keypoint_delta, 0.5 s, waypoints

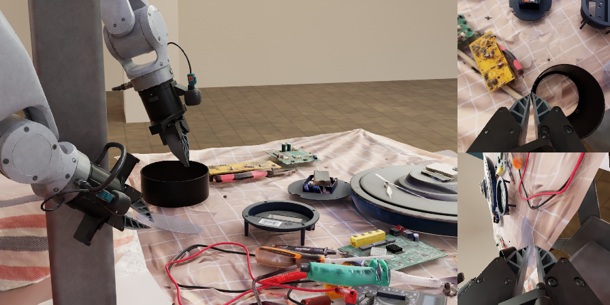R -124 397 950, 58 64 50, -49 77 -41, 8. L -85 384 1205, 34 94 -3, -23 5 -97, 3. Camera 431, 0 29 96, 100 0 0

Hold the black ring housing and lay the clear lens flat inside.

R520459511491507502499495508 L500500500502500504500500495
